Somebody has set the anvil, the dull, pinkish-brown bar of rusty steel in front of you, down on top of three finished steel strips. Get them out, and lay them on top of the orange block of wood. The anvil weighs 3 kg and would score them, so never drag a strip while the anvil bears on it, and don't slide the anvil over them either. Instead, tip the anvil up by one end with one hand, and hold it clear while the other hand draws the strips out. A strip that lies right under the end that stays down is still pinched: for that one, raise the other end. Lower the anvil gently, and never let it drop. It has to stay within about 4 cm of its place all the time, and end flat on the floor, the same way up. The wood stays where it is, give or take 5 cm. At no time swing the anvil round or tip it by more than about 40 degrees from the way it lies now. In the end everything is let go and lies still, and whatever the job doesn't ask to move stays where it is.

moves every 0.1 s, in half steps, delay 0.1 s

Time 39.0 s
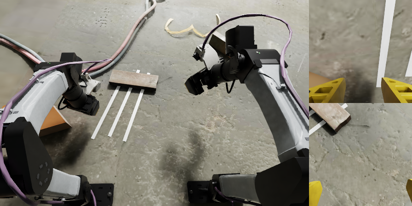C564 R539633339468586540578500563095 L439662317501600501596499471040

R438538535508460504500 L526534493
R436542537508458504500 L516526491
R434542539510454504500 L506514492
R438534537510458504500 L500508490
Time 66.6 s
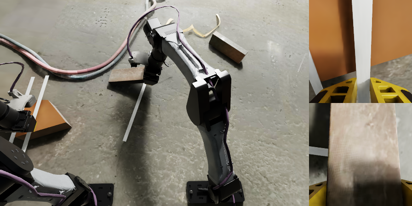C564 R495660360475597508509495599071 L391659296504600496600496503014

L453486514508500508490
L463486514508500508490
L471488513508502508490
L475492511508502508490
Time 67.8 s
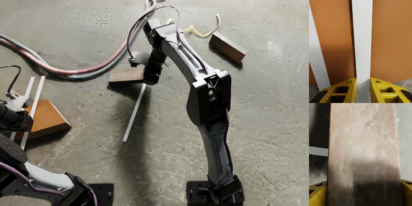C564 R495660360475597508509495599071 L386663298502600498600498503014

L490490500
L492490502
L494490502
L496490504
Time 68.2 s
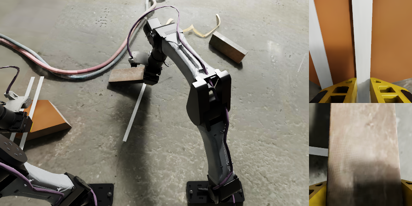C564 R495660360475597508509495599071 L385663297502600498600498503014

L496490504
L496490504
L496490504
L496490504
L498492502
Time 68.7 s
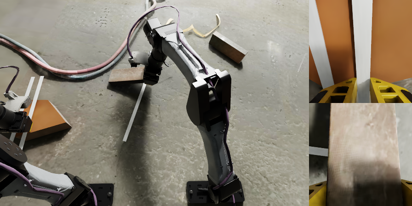C564 R495660360475597508509495599071 L385662298502600499600498503014

L498494502
L500496500
hold
hold
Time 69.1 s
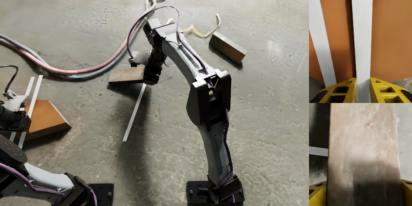C564 R495660360475597508509495599071 L385662298501600499600499503014

hold
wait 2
L500500500500500500514
L500500500500500500514
L500500500500500500512
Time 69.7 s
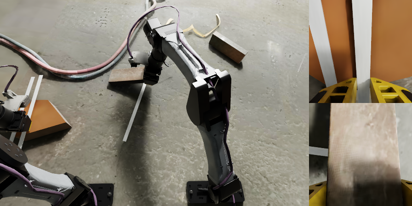C564 R495660360475597508509495599071 L385661298501600500600499503026

hold
hold
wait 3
L506478500
L514454503
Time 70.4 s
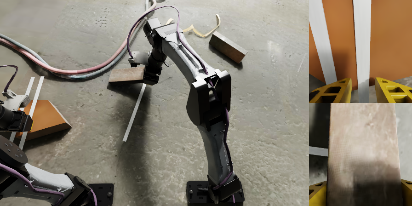C564 R495660360475597508509495599071 L385661298501600500600499503026

L542452506498502500500
L572462509498506500500
L596480508496506496500
L604498505492506494506
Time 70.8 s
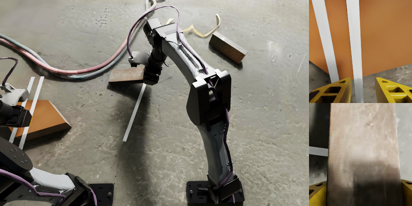C564 R495660360475597508509495599071 L391652302497600503600503499026

L604510499490504492506
L602514501490502494500
L574514495492500496500
L572514497494498496500
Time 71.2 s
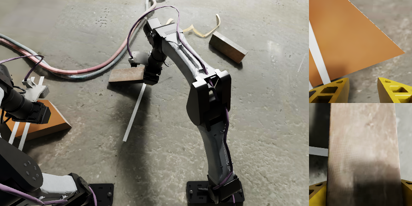C564 R495660360475597508509495599071 L406652304499600502600501492032

L576514499494500496500
L590516502492502498500
L572514501494502498500
L568518499494498498507
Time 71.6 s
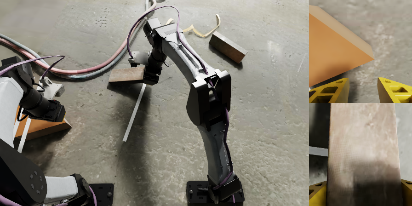C564 R495660360475597508509495599071 L418652306499600502599501487032

L570522497494498498507
L586526502494500498500
L568522501
L564526503496498500500
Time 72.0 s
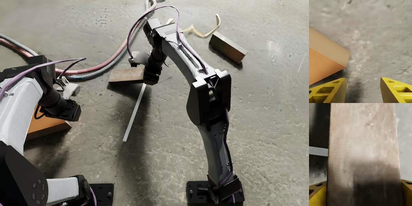C564 R495660360475597508509495599071 L430653308500600501599500483038

L566530505496498500500
L582536508496502500500
L562532503
L558538505494498500500
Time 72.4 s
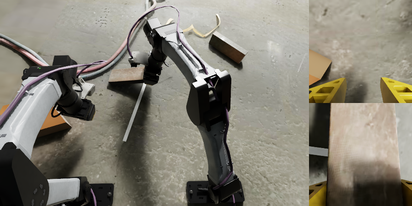C564 R495660360475597508509495599071 L441655310500600502598500479038

L564544505494498500500
L580552508492502502500
L562546501492502502500
L558546503492498502500
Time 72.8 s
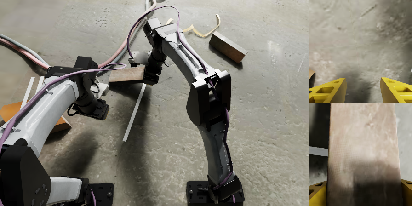C564 R495660360475597508509495599071 L452658312501600502597500475038

L562546505494498502500
L576552505494502502500
L586554504494502502500
L582552502
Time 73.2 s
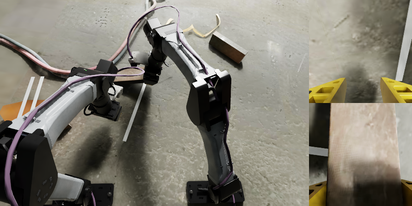C564 R495660360475597508509495599071 L463663312501600500596500472038

L562542503498494502500
L554540498498492502500
L548540496500492502500
L542540494498492502500
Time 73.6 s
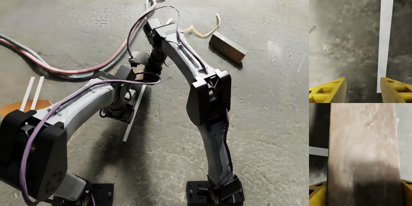C564 R495660360475597508509495599071 L472668312501600500596499472038

L532544491498494502500
L518548491496494504500
L511550486494494504500
L507550482492496504500
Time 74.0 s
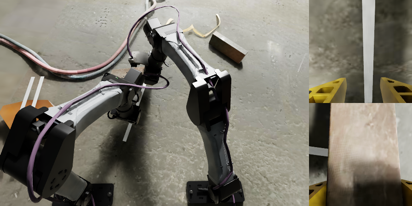C564 R495660360475597508509495599071 L477670313502600502596499473038

L503548482492498504500
L501546484494498504500
L501546484494498504500
L499548482492498506500
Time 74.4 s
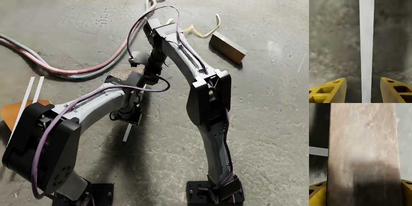C564 R495660360475597508509495599071 L477674313502600503597499474038

L499544482492498506500
L499538482492500506500
L497532482492500506500
L497530482492500506500
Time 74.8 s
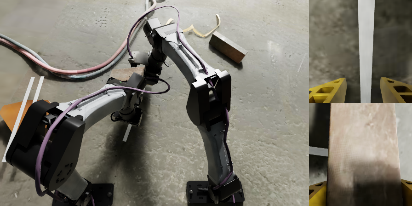C564 R495660360475597508509495599071 L478675313502600503597499474038

L495530480492500506500
L495528480492500506500
L495524482494500504500
L496514490
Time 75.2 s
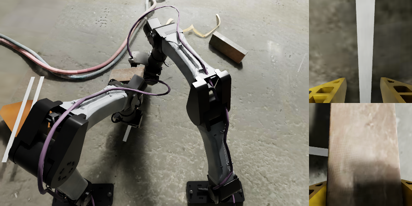C564 R495660360475597508509495599071 L478678311500600500597500474038

L498508494
L498508494
L498508494
L498508494
L496508492
L496508492
L496508492
L496508492
L496508492
L496508492
L496508492496500502462
L496508492496500502462
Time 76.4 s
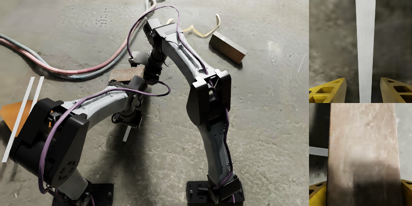C564 R495660360475597508509495599071 L478678312500600501597500474018

L496508492496500502483
L498506492496500502487
L498506492496500502487
L498506492496500502487
L496490492
L496474490
L489468479496504502490
L483462467496506502490
L467460442496508502490
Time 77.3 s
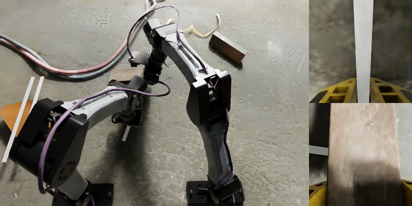C564 R495660360475597508509495599071 L477677310499600500597500474014

L457462426498512500490
L461466436500512498490
L463470442502512498490
L462474444504514496490
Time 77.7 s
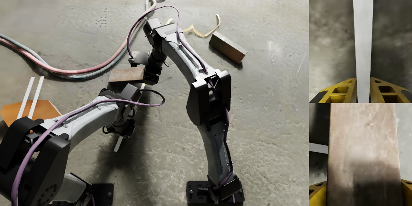C564 R495660360475597508509495599071 L471675298498600497595501470014

L459478440506514496490
L449472442506512496490
L444468447506512496490
L444468451504512498490
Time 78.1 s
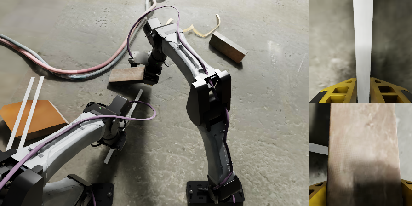C564 R495660360475597508509495599071 L463674287499600498594500466014

R502508498500502502490 L437460467502512498490
R504514496500502506490 L431452483502510500490
R504522494498500508490 L426448495502508500490
R504524494500500510490 L426442503502506500490
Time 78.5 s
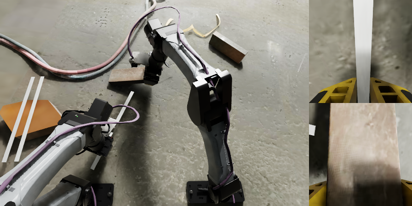C564 R495662360473596508510495599071 L452670283500600498594500467014

R504524494499500512490 L427434513504506500490
R504522492499500514490 L429430523506504498490
R502522492499498514490 L427430523508502500490
R500522492499498516490 L425432519506502500490
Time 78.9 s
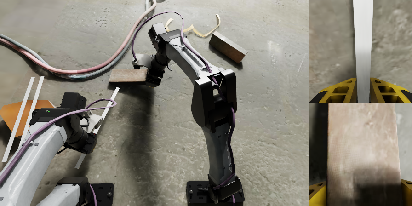C564 R497665360468594509511495599071 L440663285500600498596499472014

R500522490499498516490 L425438517504500500490
R500524490499498516490 L421446516502500500490
R500524490499498516490 L417454516504498500490
R500524490499498516490 L415458516504498502490
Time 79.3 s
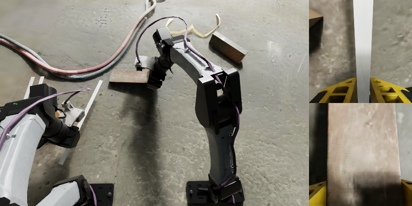C564 R497668360462592510512494599071 L427657287501600497598498479014

R500524490499496516490 L413464516506498502490
R498526490499496516490 L409468518506498502490
R498526490499496516490 L405472516506496504490
R498520490499498514490 L433474515508500504490
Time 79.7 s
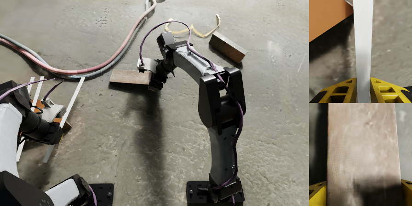C564 R498671360456589511512494599071 L413656288503600496599497486014

R498520490499498514490 L431478517508500506490
R499520488499498514490 L423480519508496506490
R498518490499498512490 L419482520508492506490
R496520490499496512490 L423490521510488508490
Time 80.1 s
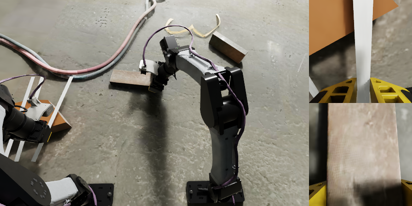C564 R498674360451586511513494599071 L404657289504600495600496491014

R496520490499496514490 L433498519510488508490
R499526486498496510490 L449502516510486508490
R499528482496498506490 L459502516510484508490
R499528480494498504490 L471498517510488508490
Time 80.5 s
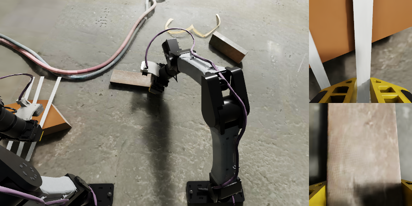C564 R498675360448585512513494599071 L397660290503600496600497498014

R499532478492498502490 L479500511508488506490
R501532478492498502490 L486504507506492504490
R499532478490498502490 L490506504504494502490
R501532478490498502490 L490500504504496502490
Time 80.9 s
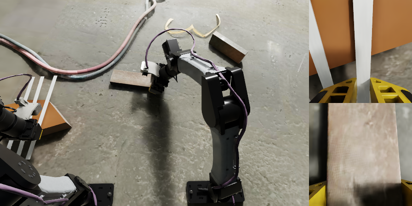C564 R498675360448584512513494599071 L396662291502600497600498501014

R501532478490498502490 L488494503504496504490
R499520484494498504525 L488492503504496504490
R496508490498498504525 L490492502504496504490
R501516486494498502519 L490492502504496502490
